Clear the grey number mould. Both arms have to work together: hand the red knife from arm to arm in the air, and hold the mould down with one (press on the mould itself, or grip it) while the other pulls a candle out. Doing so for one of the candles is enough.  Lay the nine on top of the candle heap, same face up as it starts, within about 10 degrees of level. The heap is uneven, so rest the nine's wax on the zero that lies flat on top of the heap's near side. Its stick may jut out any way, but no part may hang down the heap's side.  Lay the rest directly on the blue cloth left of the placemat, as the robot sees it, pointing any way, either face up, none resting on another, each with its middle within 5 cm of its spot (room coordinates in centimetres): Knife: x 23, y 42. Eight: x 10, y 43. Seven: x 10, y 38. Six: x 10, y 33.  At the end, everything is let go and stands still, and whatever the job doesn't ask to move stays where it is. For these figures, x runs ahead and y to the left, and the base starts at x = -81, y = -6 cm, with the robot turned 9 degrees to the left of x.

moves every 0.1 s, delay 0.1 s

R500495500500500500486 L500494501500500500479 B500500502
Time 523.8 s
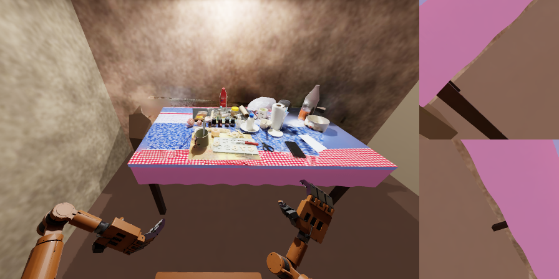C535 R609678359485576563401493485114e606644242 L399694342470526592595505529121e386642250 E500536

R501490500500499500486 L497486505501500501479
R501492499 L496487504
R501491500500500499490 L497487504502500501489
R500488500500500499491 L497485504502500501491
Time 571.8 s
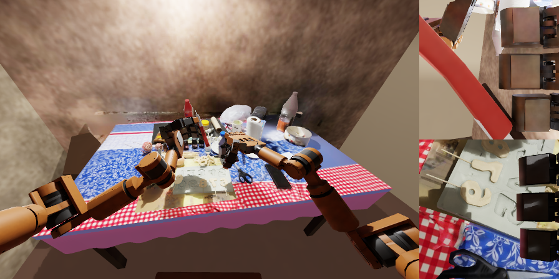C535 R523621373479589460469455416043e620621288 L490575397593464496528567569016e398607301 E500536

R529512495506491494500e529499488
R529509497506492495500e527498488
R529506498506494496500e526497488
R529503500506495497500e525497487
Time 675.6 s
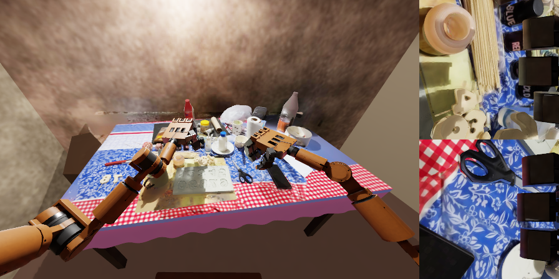C535 R561623378503599487480488403043e647616276 L475618413523597501442513580046e404617292 E500536

L411463537509491491500e480504497
L414463529510492493500e482503497
L423467521509493496500e484502497
L437472513508494497500e487502498
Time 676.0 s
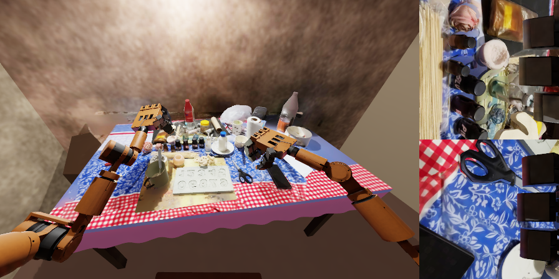C535 R561623378503599487480488403043e647616276 L439602428533593517433510574046e396619291 E500536

L452479507506495498500e490501498
L472488503504497499500e494501499
L490496501e498501499
L497500500
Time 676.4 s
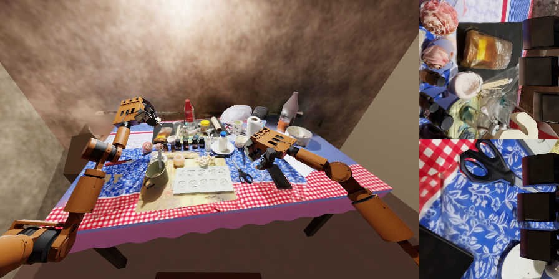C535 R561623378503599487480488403043e647616276 L422594431535590526429507570046e392619290 E500536

hold
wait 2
L498503499500501502500e493500499
L491512495500503506500e480501494
L481523489501506511500e465503486
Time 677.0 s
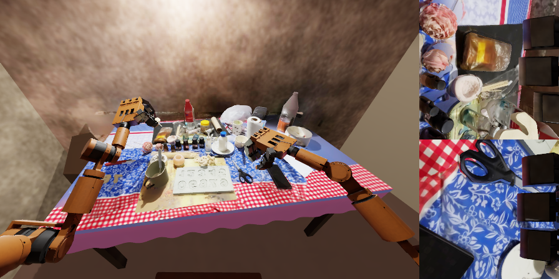C535 R561623378503599487480488403043e647616276 L420596430533591526430505571046e389619289 E500536

L475535481501509515500e451501479
L470545472499511518500e441497472
L465555463497513523500e435490467
L465560454494516524500e433481464
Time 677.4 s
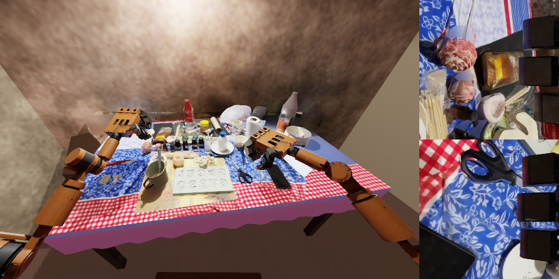C535 R561623378503599487480488403043e647616276 L409611421514596523442489581046e368618280 E500536

L469560445491518519500e435473463
L465560441490517520500e443467465
L468552440488516516500e453465469
L470542445489514513500e463466475
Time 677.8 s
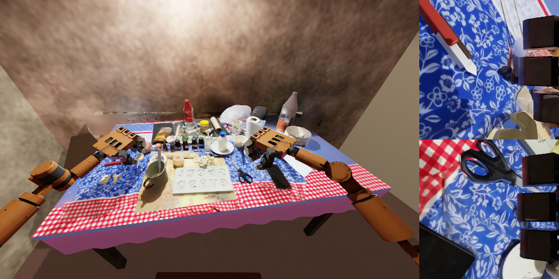C535 R561623378503599487480488403043e647616276 L397634401492599512465486593046e345609266 E500536

L476531456491511510500e474472482
L486517472494506506500e486483489
L495506490498502503500e495494496
L498501499
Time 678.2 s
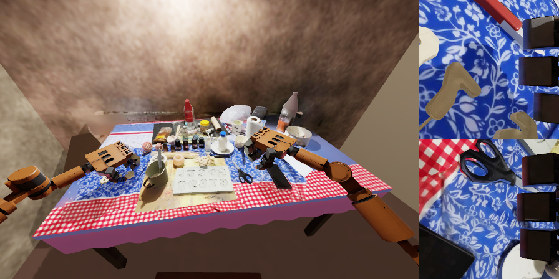C535 R561623378503599487480488403043e647616276 L388647382478598500482496598046e333598258 E500536

hold
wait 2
L499505500501499499500
L498509500501498498500
L499510499
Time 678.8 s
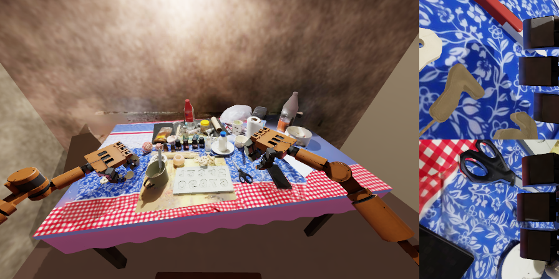C535 R561623378503599487480488403043e647616276 L387649382478598501481494598046e334599257 E500536

L499509499
L499506499
L500503500
L501501500500500500508
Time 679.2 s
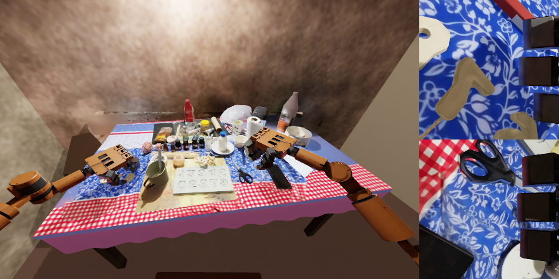C535 R561623378503599487480488403043e647616276 L387652381479598501481495598046e335602257 E500536

L501500500500500500508
hold
hold
hold
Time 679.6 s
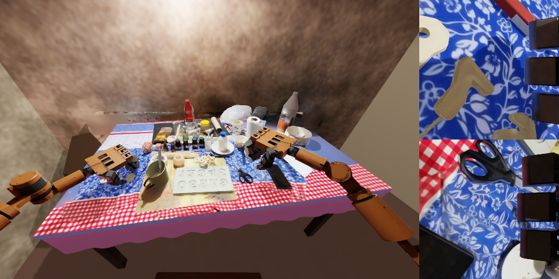C535 R561623378503599487480488403043e647616276 L387652381479598501481495598053e335602257 E500536

L500499501501500500511
L499498501501500500511
L500496501500500499508
L501495501500500499508
L500491500500500500508
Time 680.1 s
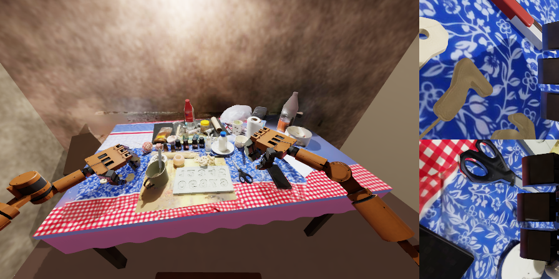C535 R561623378503599487480488403043e647616276 L387651382480598501481495598069e335602257 E500536

L500487500500500500508
L499491501
L499491501500500501515
L500487500500500500514
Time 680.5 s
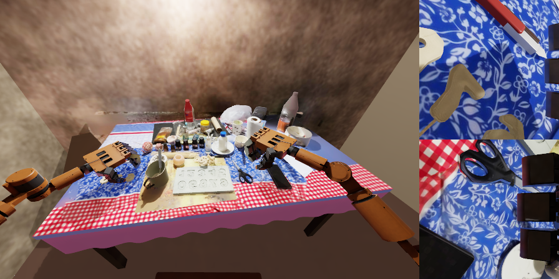C535 R561623378503599487480488403043e647616276 L387647382480598501481495598077e334599257 E500536

L499485501
L499485501
L500490501
L500497500
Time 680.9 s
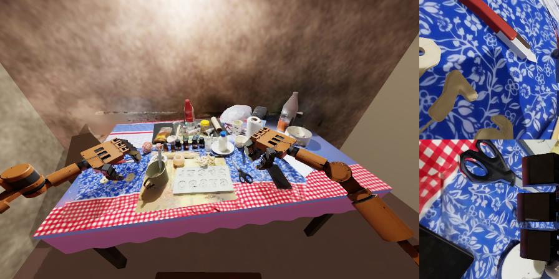C535 R561623378503599487480488403043e647616276 L387642382480598501481495598091e331595257 E500536

hold
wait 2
L499499499e498497500
L497497494499502501500e494488499
L493493487498505502500e489477498
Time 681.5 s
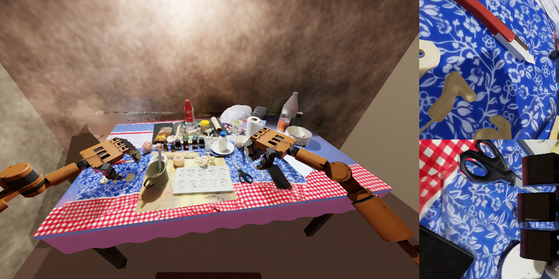C535 R561623378503599487480488403043e647616276 L386641381480598501481495598091e330592257 E500536

L488489482498506502500e485467495
L482486478498505501500e484458491
L475479476498503501500e484452487
L471474476e486450483
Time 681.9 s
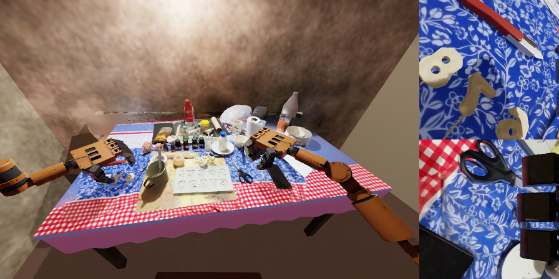C535 R561623378503599487480488403043e647616276 L380637373477597499489498599091e324578254 E500536

L466469478500499499500e490450480
L463463481501497498500e493451478
L464463483502495498500e497457477
L467466486503495498500e499463478
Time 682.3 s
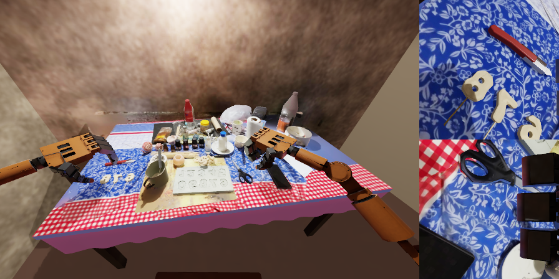C535 R561623378503599487480488403043e647616276 L366623364478597499486498599091e320558246 E500536

L474472490503495498500e501473483
L484483494502497499500e501485489
L494493498e500495496
hold
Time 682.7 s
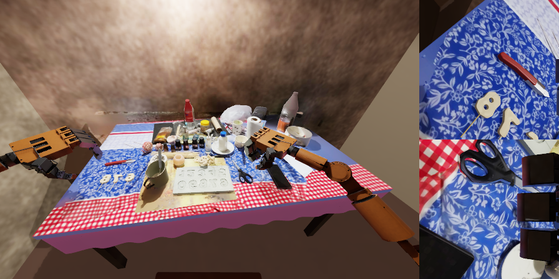C535 R561623378503599487480488403043e647616276 L356613360479598502481494598091e320548240 E500536

hold
hold
hold
hold
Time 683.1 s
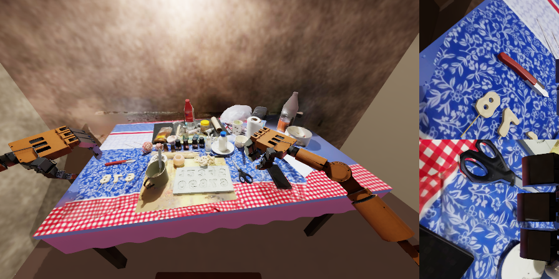C535 R561623378503599487480488403043e647616276 L356613360480598502481494598091e320548240 E500536

hold
hold
hold
hold
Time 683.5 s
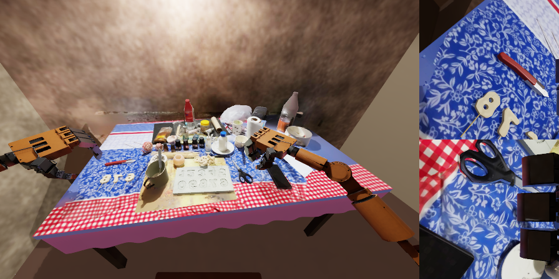C535 R561623378503599487480488403043e647616276 L356613360480598502481494598091e320548240 E500536

hold
hold
hold
hold
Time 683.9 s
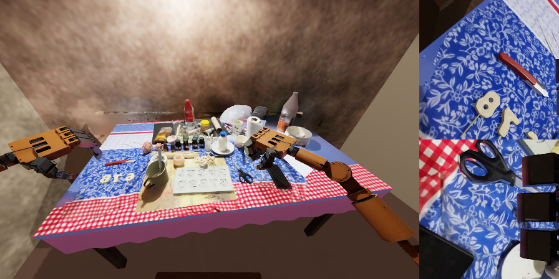C535 R561623378503599487480488403043e647616276 L356613360480598502481494598091e320548240 E500536

done
